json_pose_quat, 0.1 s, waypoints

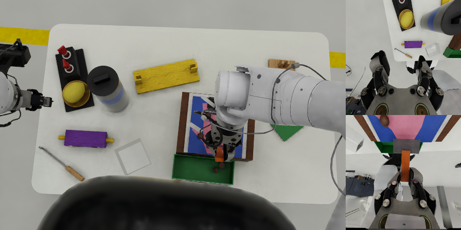R 264 -129 192, -49 3 -87, -1 -100 -2, 21. L 344 357 291, 18 0 -98, 1 -100 0, 77. Camera 170 -9 1092, 20 2 -98, 8 -100 0
{"right": {"position": [0.264, -0.129, 0.192], "rotation": [0.013, -0.968, 0.003, 0.251], "gripper": 0.021}, "left": {"position": [0.344, 0.357, 0.291], "rotation": [0.001, -0.996, -0.004, -0.090], "gripper": 0.077}}

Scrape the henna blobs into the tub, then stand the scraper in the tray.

{"right": {"position": [0.342, -0.103, 0.192], "rotation": [0.012, -0.969, 0.002, 0.248], "gripper": 0.000}, "left": {"position": [0.344, 0.356, 0.291], "rotation": [0.000, -0.996, -0.001, -0.087], "gripper": 0.078}}
